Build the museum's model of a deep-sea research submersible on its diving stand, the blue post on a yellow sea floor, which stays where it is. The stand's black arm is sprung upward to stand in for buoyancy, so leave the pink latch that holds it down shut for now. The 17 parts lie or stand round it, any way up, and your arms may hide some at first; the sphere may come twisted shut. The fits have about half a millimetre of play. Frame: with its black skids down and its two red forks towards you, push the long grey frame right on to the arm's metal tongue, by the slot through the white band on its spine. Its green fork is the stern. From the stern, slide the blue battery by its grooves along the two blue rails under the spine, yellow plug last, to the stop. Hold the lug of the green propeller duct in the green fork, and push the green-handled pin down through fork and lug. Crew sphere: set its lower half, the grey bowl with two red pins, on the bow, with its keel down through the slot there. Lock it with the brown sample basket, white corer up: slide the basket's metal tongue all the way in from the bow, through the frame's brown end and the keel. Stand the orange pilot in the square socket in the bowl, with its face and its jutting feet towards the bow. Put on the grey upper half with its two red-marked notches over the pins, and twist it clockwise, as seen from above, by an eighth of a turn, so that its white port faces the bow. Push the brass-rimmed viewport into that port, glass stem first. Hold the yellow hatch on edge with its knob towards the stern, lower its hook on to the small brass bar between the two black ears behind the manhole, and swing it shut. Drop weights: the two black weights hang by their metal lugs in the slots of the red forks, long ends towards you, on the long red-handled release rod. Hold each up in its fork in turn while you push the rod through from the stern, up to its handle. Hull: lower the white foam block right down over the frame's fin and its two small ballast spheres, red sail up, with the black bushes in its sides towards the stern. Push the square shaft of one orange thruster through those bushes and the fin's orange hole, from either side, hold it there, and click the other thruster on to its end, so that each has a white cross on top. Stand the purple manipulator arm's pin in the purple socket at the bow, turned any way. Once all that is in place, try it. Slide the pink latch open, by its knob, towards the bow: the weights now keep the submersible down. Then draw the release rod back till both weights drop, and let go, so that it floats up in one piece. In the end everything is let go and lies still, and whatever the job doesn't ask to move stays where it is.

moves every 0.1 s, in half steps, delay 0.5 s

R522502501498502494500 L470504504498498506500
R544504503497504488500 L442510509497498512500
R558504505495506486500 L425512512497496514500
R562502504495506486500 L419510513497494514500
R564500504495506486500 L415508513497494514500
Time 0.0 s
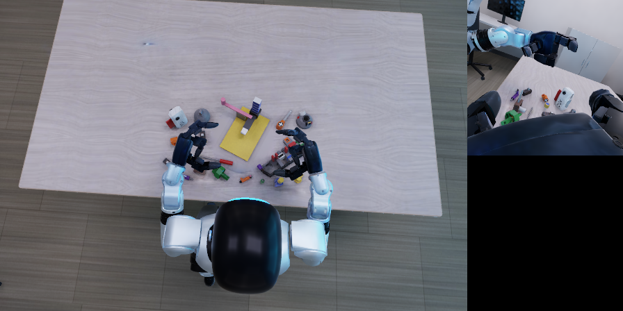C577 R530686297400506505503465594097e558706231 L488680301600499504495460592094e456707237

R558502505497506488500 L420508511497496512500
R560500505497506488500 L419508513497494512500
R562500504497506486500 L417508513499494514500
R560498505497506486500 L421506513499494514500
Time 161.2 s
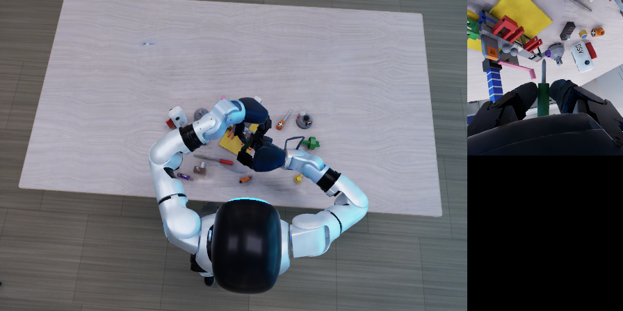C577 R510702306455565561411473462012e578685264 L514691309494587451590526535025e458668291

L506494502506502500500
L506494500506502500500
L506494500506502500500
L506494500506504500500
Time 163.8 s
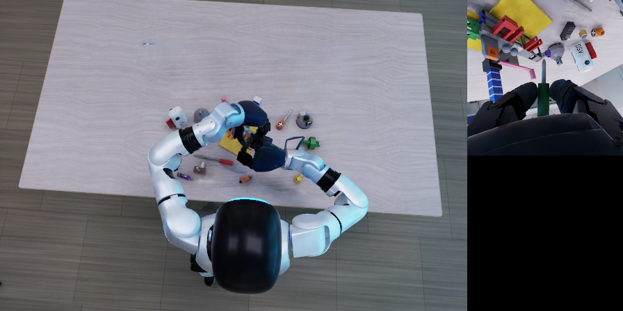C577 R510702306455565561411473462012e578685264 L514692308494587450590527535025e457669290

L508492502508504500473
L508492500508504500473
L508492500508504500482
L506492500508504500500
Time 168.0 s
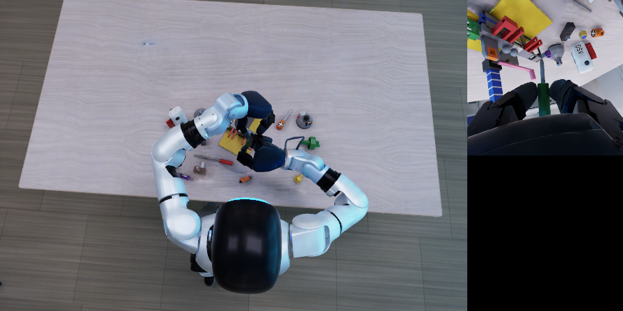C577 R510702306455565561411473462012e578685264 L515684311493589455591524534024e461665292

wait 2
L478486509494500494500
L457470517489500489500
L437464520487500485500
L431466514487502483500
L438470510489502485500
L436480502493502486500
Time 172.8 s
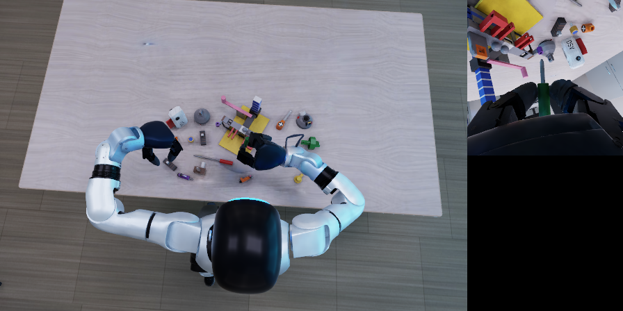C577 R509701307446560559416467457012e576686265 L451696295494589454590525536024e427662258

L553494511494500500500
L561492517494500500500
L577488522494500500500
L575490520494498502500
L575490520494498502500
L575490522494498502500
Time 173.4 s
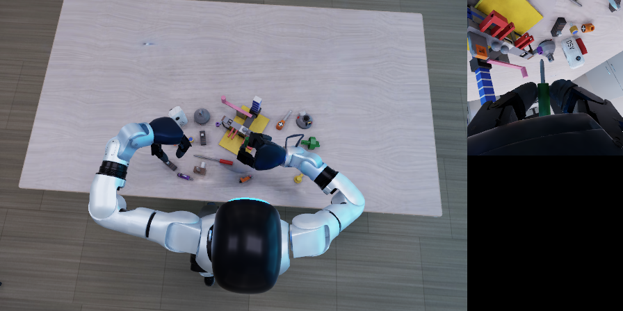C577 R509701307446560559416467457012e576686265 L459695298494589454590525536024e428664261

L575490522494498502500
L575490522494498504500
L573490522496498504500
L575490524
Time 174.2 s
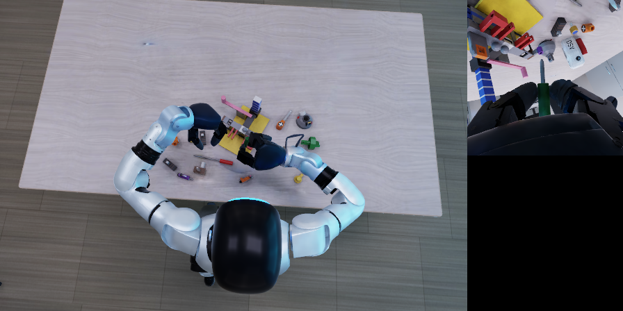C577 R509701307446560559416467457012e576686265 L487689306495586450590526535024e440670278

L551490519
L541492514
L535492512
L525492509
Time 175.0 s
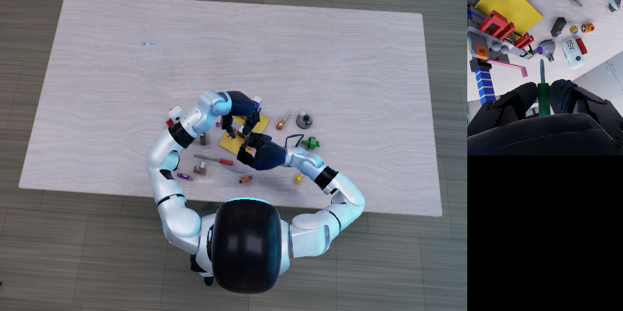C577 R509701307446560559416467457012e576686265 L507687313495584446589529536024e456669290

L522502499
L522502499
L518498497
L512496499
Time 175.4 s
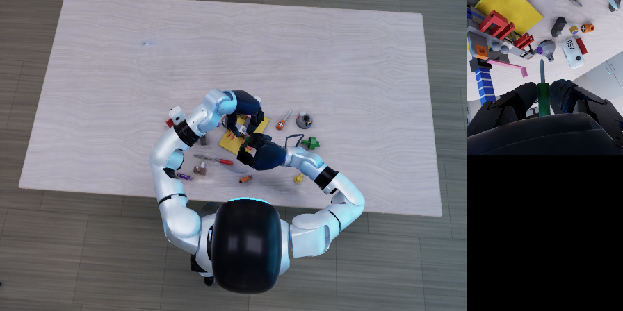C577 R509701307446560559416467457012e576686265 L510688313495583445588530537024e459669291

L508494500
L508492500504504500500
L508492500504504500500
L508492500504504500500
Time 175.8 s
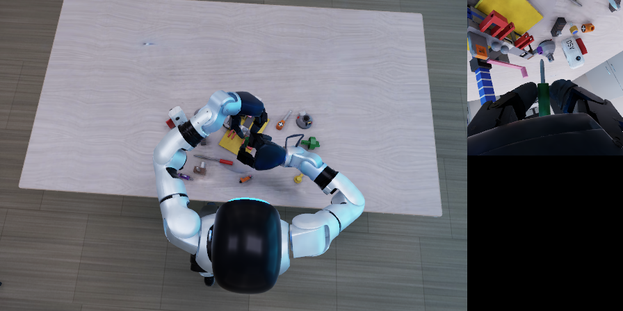C577 R509701307446560559416467457012e576686265 L512689313495583445588530537024e460669291

L510492497504504500500
L510492497504504500500
L506494498
L506494498
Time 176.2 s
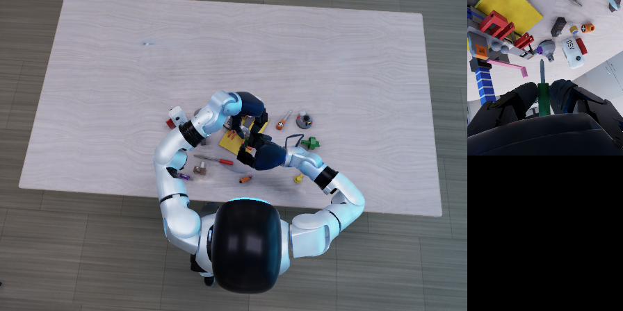C577 R509701307446560559416467457012e576686265 L512689313495583445588530537024e461670291

L506494498
L506494500
L504494500
L504494500
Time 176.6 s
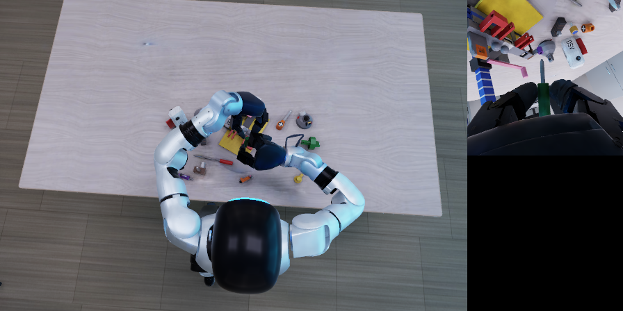C577 R509701307446560559416467457012e576686265 L512689313495583445588530537024e461669291

L504496500
L504496500
L504496500
L504496500
L504496500
L504496500
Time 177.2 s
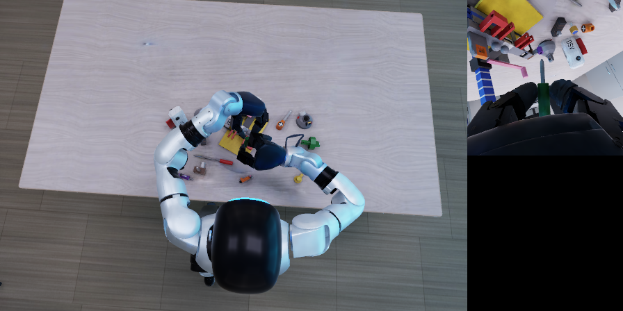C577 R509701307446560559416467457012e576686265 L513689313495583445588530537024e461669291

L504496498
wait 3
L500508494
L499516490502502498500
L497520490
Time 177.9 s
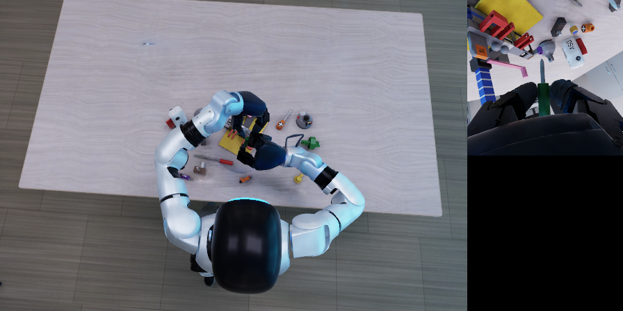C577 R509701307446560559416467457012e576686265 L513688313495584446588529537024e461669291

L496514494
L498512496
L498514494
L498516494
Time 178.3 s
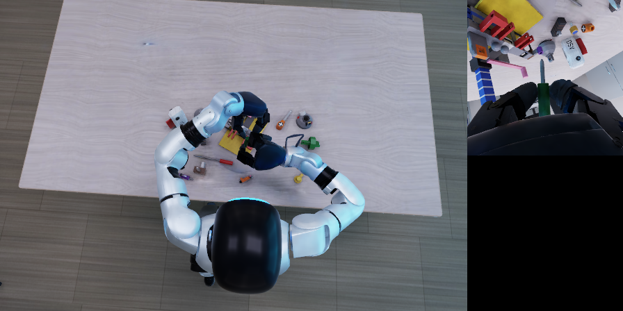C577 R509701307446560559416467457012e576686265 L513689312494584446589529536024e461670291

L498514494
L498514494
L496510496
L496506498
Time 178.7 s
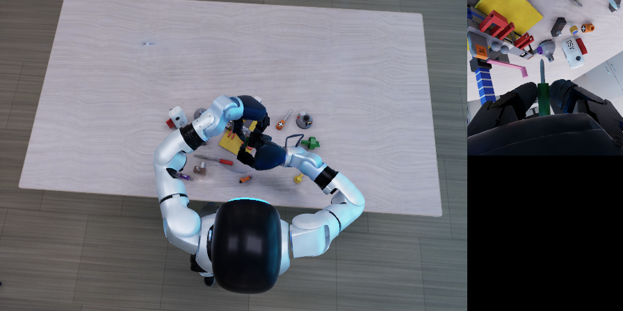C577 R509701307446560559416467457012e576686265 L513691311495585447589528535024e460671290

L498504500
L498504500
L498504500
L498504500
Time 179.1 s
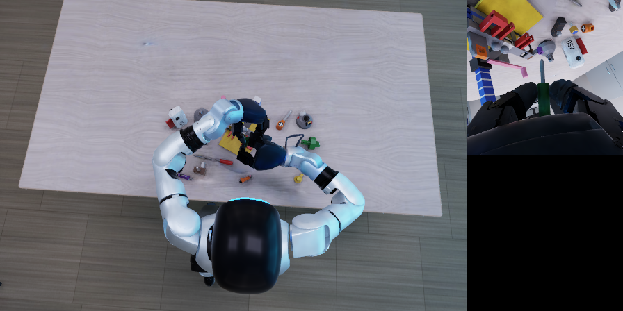C577 R509701307446560559416467457012e576686265 L513693309495585447589528535024e459672290

L496504502
L496504502
L498504502
L496504502
L496504502
L498504500
L498504500
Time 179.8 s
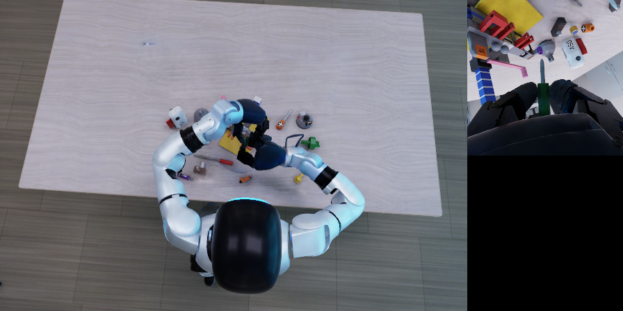C577 R509701307446560559416467457012e576686265 L513693309494585447589528535024e459673290

L498504500
L498504500
L496504500
L498502500
L498502502
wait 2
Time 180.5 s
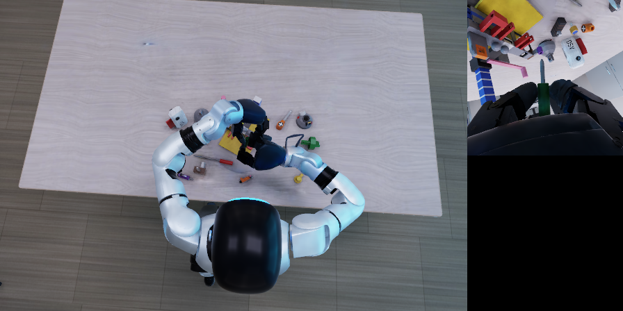C577 R509701307446560559416467457012e576686265 L513693309495585447589528536024e459673290

L498502502498498502500
hold
L500502502498498502473
L500500500498498500473
L500500500500500500482
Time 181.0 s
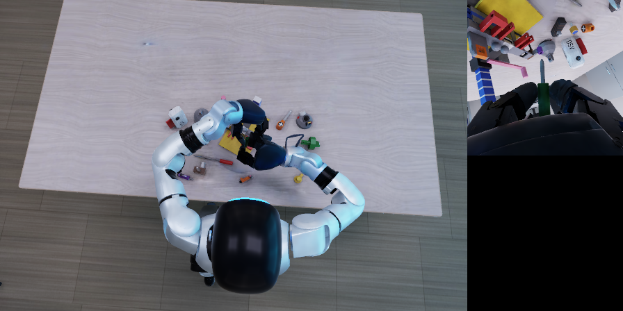C577 R509701307446560559416467457012e576686265 L513693309495585447589528536024e459673290

L502498500500500500491
L502498500500500500491
L500498500500500500491
hold
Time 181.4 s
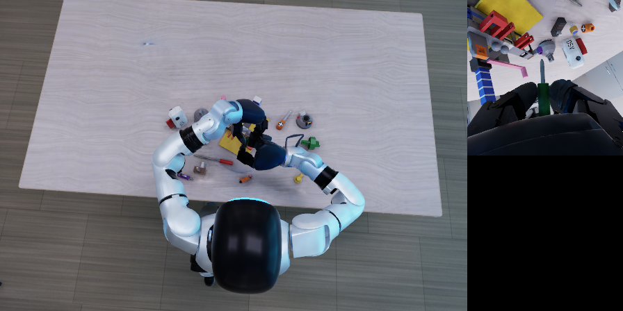C577 R509701307446560559416467457012e576686265 L512694310494584446588529536012e459673290

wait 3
R500500500500500500515
R500500500500500500515
R500500500500500500512
R500500500500500500507
R500500500500500500506
R500500500500500500506
R500500500500500500505
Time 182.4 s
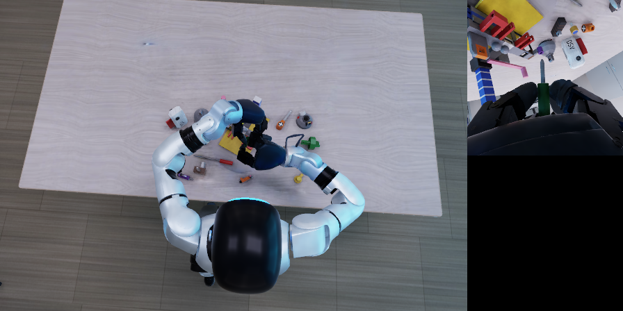C577 R509701307446560559416467457014e576686265 L512694310494584446588529536012e459673290

R508492494500500500505
R515484485500500498505
R525472475498500500505
R528466466498500500505
R519476475498500500505
R507486488500500500505
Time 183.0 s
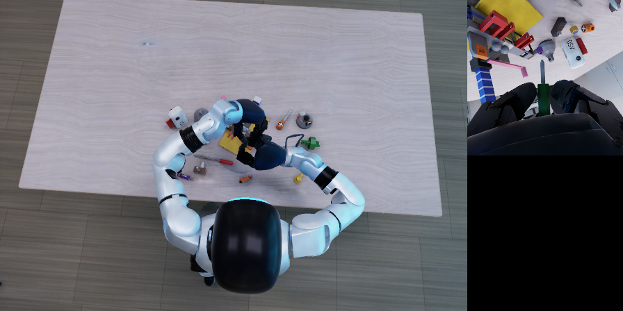C577 R509701307446560559416467457016e577685264 L512694310494584446588529536012e459673290

R502496498500500502505
R504502502
R504502502
R504502504
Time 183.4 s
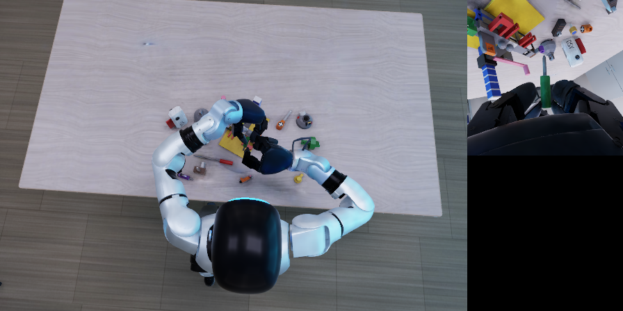C577 R513696302447561559416468457017e581682261 L512694310494584446588529536012e459673290

R504502502
R504502502
R504502502
R504502502
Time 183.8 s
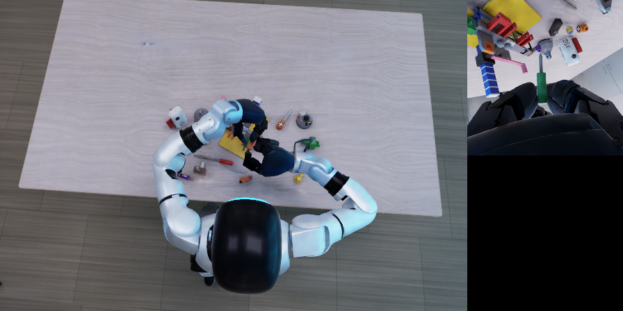C577 R513696302446560559416467456017e582681260 L512694310494584446588529536012e459673290

R504502502
R502502502
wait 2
R514494497496504500500
R524488495494506500500
R532484498484512507500
R528484502475518513500
R533488508469522518506
R535492512467524518506
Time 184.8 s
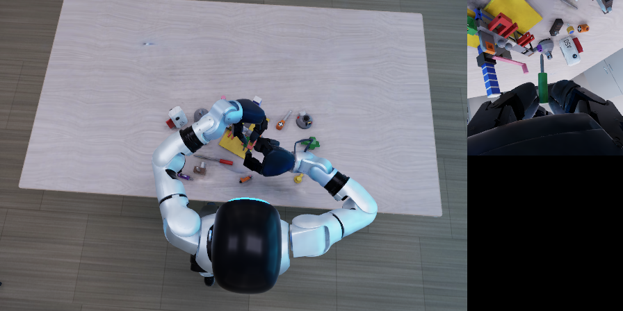C577 R514696302447560559416467457017e582680259 L512694310494584446588529536012e459673290

R539496514467526516509
R541500516467526516509
R543502518467526516511
R543506518467526516510
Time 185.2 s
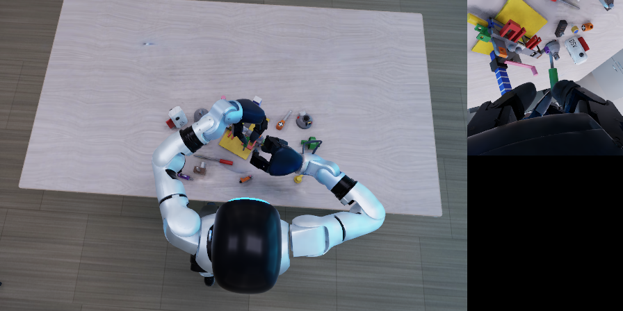C577 R520694302449565556414458470017e585677256 L512694310494584446588529536012e459673290

R543510516467526516512
R543512516467526516511
R543516516467528516513
R543518516467526514511
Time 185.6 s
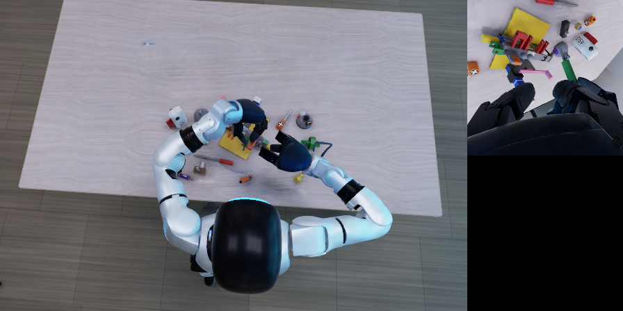C577 R526694304450571550416446493022e586674252 L512694310494584446588529536012e459673290

R543520516467526514513
R545522515467526514511
R545526513465526516513
R545528513465526516511
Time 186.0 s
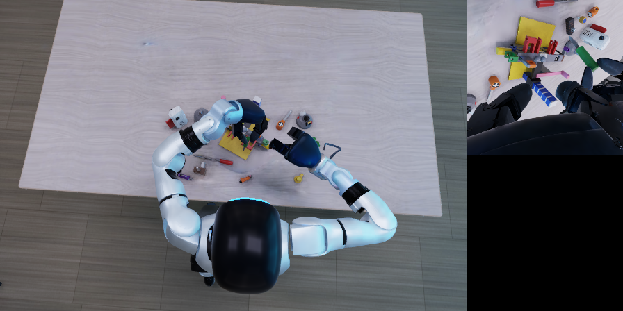C577 R534696306451576543422439517029e587671250 L512694310494584446588529536012e459673290

R545528513465524516513
R545530511465524514511
R545532511465524514513
R545534511465526514511
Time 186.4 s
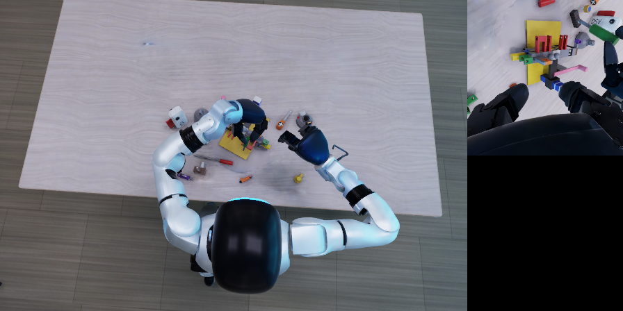C577 R541700309450579536433439542036e588670249 L512694310494584446588529536012e459673290

R545536513465526516513
R543536514467526516511
R543538514467526516511
R545538513467526516509
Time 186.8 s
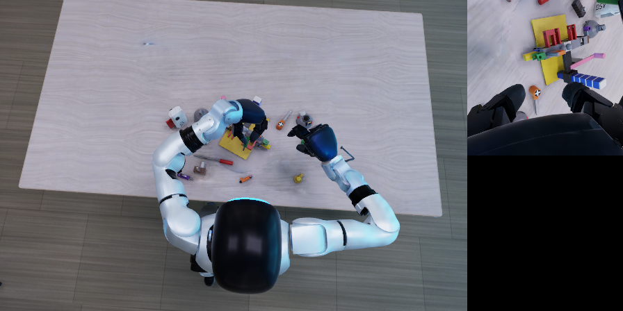C577 R549704312448581527446444563044e588671249 L512694310494584446588529536012e459673290

R545540513467524516508
R545542515467524514507
R545544515467524514506
R547548513467526514505
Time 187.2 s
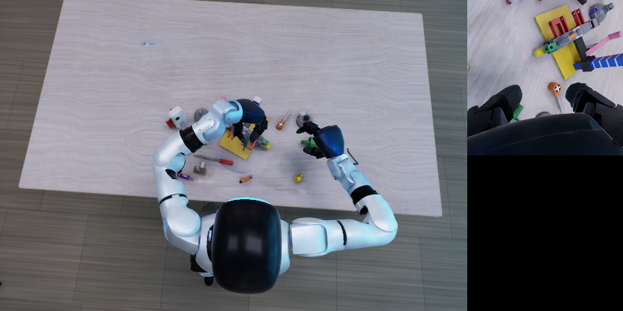C577 R556711314444580519463455581051e587673249 L512694310494584446588529536012e459673290

R549554513467528514505
R549554513469526514505
R535538508478518509505
R532532506480516505505
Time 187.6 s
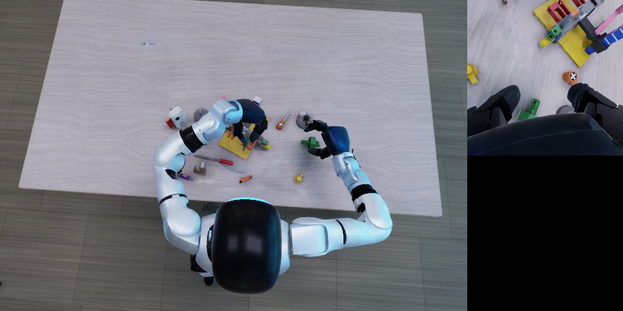C577 R563718316438578511479469593054e586677251 L512694310494584446588529536012e459673290

R524528507480514507505
R522530507480514507505
R520522503484512505505
R514520501490506501500
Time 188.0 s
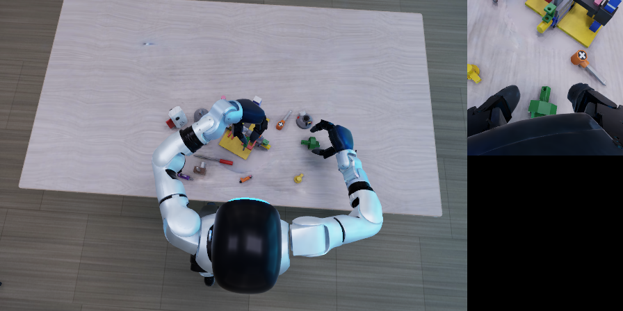C577 R570727318433573507496486599054e583682254 L512694310494584446588529536012e459673290

R506518504494504500500
R504518504
R504516502
R502518502498500498500
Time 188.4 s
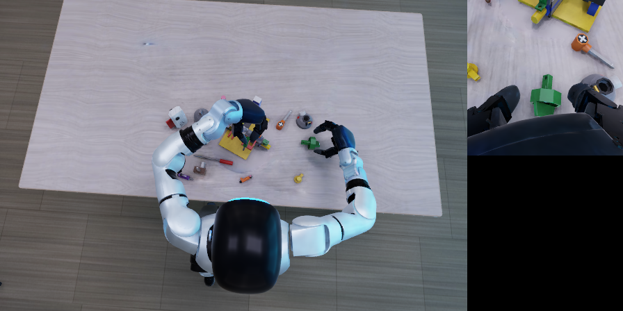C577 R572732319430571505504496600055e581684257 L512694310494584446588529536012e459673290

R502518502
R500514502
R502508500
hold
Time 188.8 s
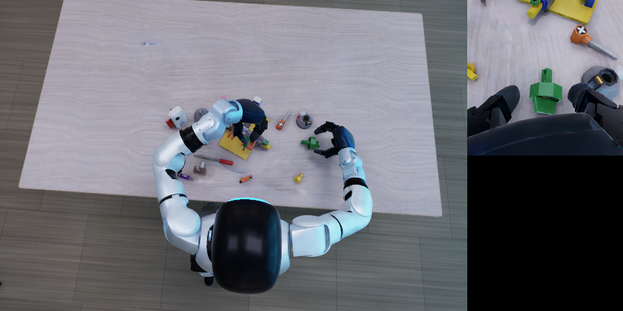C577 R573735319428570506507499600055e579686258 L512694310494584446588529536012e459673290

hold
hold
hold
hold
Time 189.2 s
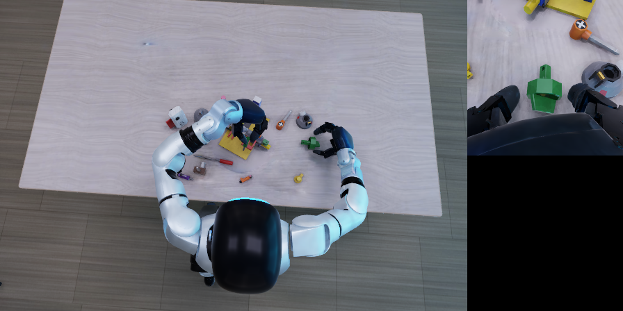C577 R573737320428569506508500600055e578688260 L512694310494584446588529536012e459673290

hold
hold
hold
R494506498498502500500
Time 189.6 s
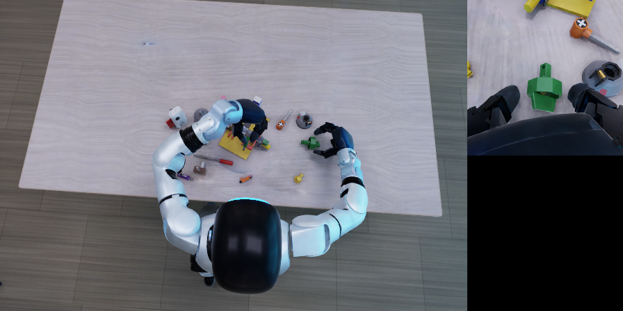C577 R573737320429570505507500600055e578688260 L512694310494584446588529536012e459673290

R492512496
R490516497498506498500
R492520494
R492518496
R494512498
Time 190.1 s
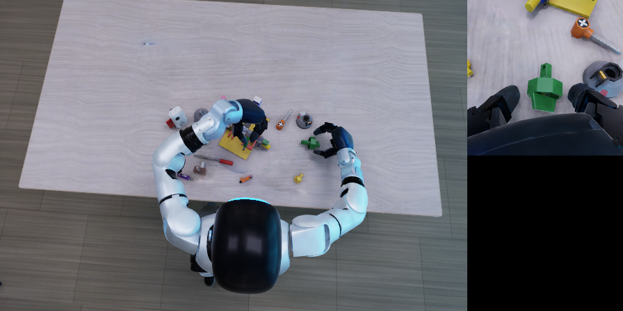C577 R573738320429570505506500600055e578688260 L512694310494584446588529536012e459673290

R496512496
R496512498
R496510498
R502506498
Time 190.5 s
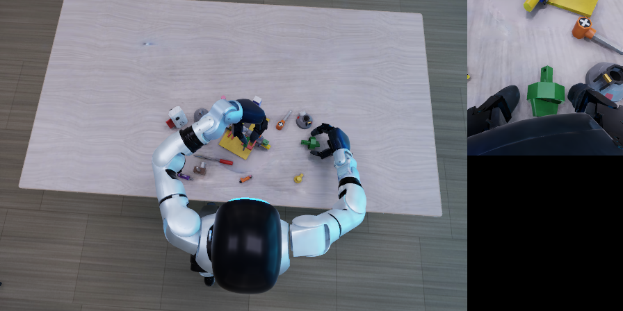C577 R571740320429571506508500600055e577689260 L512694310494584446588529536012e459673290

R504502500
hold
hold
hold
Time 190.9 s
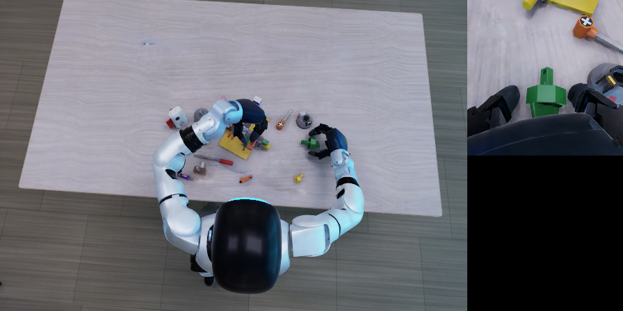C577 R569742319429571505508501600055e577690260 L512694310494584446588529536012e459673290

R502500500502502502500
hold
R502500500502502502460
R502500500500502500460
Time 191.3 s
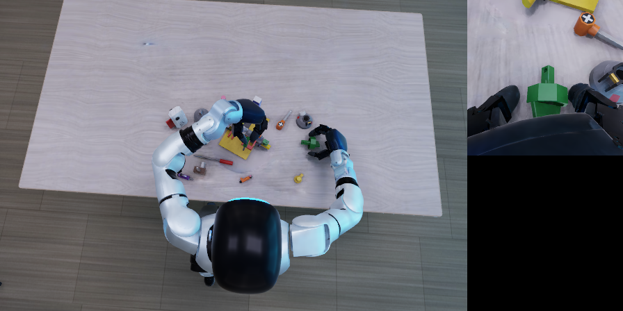C577 R570742319430571505509501600055e576690260 L512694310494584446588529536012e459673290

R502500500500502500460
R502500500500502500461
R504500500500502500461
R504500498500502500461
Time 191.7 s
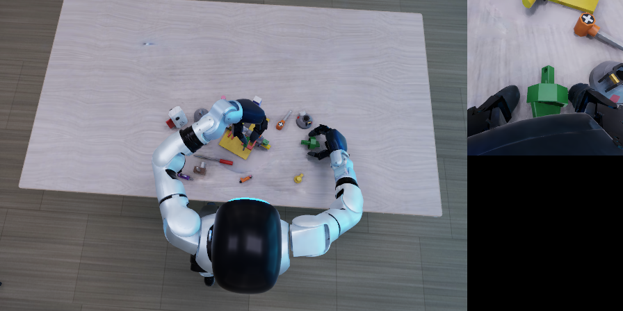C577 R570742319430571506509501600049e576690260 L512694310494584446588529536012e459673290

R504500498
hold
R506500500
R506500498
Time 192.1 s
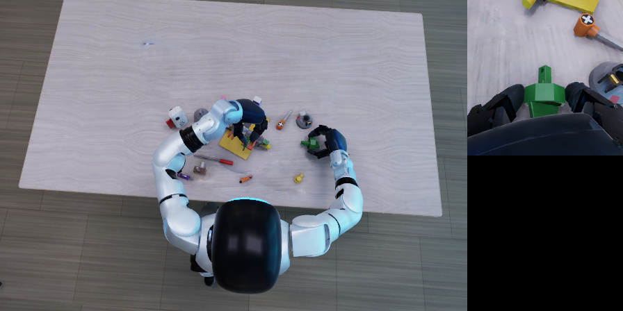C577 R569742319429571506509500600043e576690260 L512694310494584446588529536012e459673290

R504500500
R504500500
R506500500
R504500500
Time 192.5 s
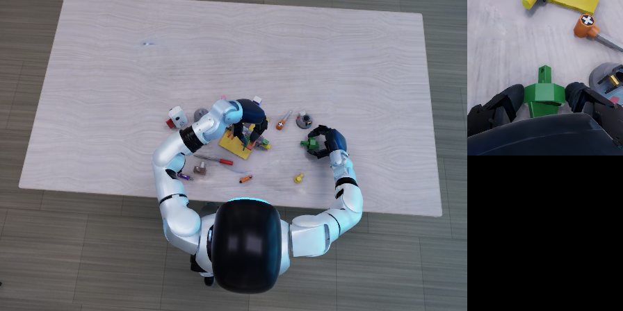C577 R570742319429571506509500600043e576690260 L512694310494584446588529536012e459673290

R504500500
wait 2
R502484500 L518514507508504494491
R502466500 L537526516515508487491
R493444488496502502490 L553540523523512483491
R485434479492506504490 L558546527527514482491
R468438460482510509490 L558546527527514482491
R453450451475514513490 L556546527527512484491
R458470460479512513490 L535534520517508489491
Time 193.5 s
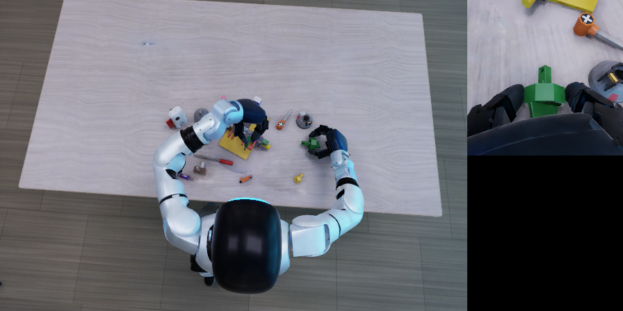C577 R570740319430571506509501600043e578688258 L516695310497586449590524535012e461674290

R462476468477514509490 L529532514514508491491
R460480468473516510490 L525534513512506493491
R458484466467520510490 L518540507508504496491
R454490471465520512490 L508540502
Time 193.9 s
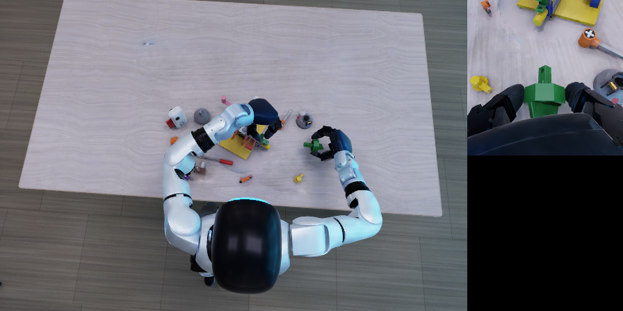C577 R568730312429570503514510598043e585680252 L526702314504593464595508531012e466677290

R457494480465520512490 L500526500
R457500482463520512490 L502514496
R457508488463520514490 L502506496
R459514492461520512490 L502506496
